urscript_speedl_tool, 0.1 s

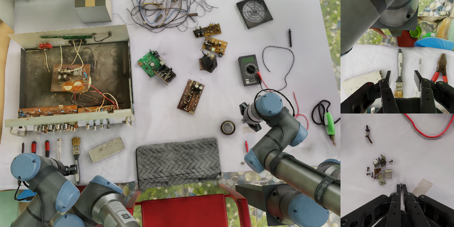R 323 1207 214, 0 100 1, 50 0 -87, 6. L -388 1091 -7, 1 100 -7, -99 0 -16, 48. Camera 1222, 0 98 20, 100 0 0

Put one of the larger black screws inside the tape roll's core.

speedl(in_tool([-0.002, -0.002, -0.022, 0.00, 0.00, 0.00]), a=5) # right
rq_move(254) # right
speedl(in_tool([0.000, 0.000, 0.000, 0.00, 0.00, 0.00]), a=5) # left
rq_move(115) # left
